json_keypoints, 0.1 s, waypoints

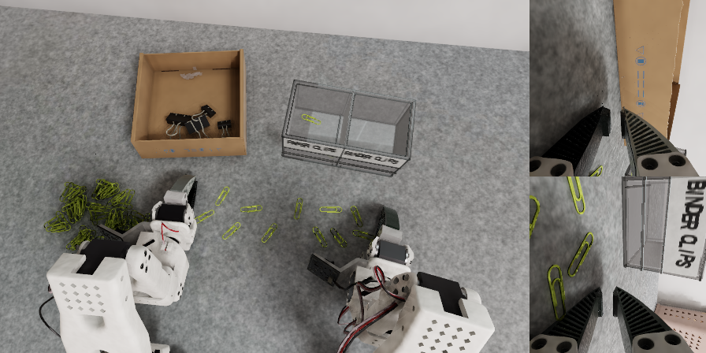R 236 -159 23, 92 -16 -36, 36 -6 93, 10. L 253 118 24, 93 1 -36, 36 1 93, 9. Camera 113 -19 497, 31 6 -95, 10 -99 -3
{"right": {"points": [125.4, -139.5, 66.4, 230.3, -157.9, 9.1, 240.9, -159.7, 36.9]}, "left": {"points": [140.9, 116.9, 66.9, 258.3, 118.4, 37.8, 247.8, 118.2, 10.4]}}

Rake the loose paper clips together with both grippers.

{"right": {"points": [125.0, -120.4, 62.6, 229.4, -142.6, 5.8, 239.5, -144.8, 32.5]}, "left": {"points": [135.7, 101.6, 64.0, 252.9, 106.4, 34.9, 242.6, 105.9, 7.7]}}
